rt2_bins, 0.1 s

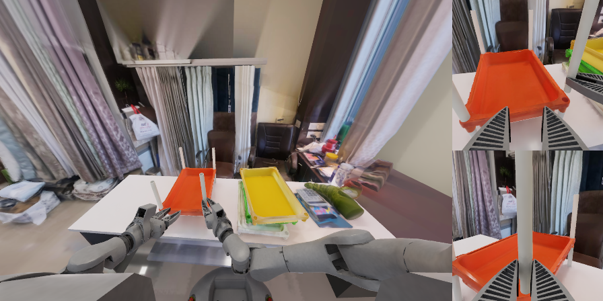R 388 144 235, 85 50 -15, 50 -86 0, 20. L 306 291 255, 84 -22 -50, -26 -97 0, 51. Base. Camera -117 25 822, 89 0 -46, 0 -100 0

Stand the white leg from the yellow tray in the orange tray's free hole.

0 128 128 123 128 128 128 255 128 128 128 128 128 128 145 128 128 128
